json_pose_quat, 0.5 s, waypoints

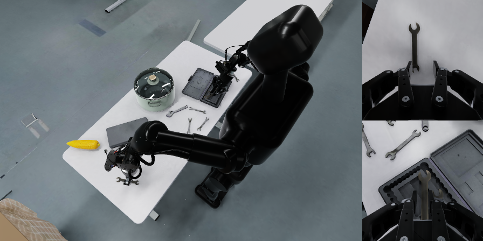R 347 -239 45, 20 49 -85, 92 -38 0, 24. L 339 451 62, 12 7 -99, 54 -84 0, 43. Camera -53 507 1113, 34 -37 -86, -75 -66 -1
{"right": {"position": [0.347, -0.239, 0.045], "rotation": [0.153, -0.800, -0.534, -0.227], "gripper": 0.024}, "left": {"position": [0.339, 0.451, 0.062], "rotation": [0.019, -0.958, -0.278, -0.068], "gripper": 0.043}}

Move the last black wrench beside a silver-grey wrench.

{"right": {"position": [0.349, -0.240, 0.087], "rotation": [0.151, -0.800, -0.534, -0.229], "gripper": 0.025}, "left": {"rotation": [0.018, -0.958, -0.279, -0.069], "gripper": 0.044}}
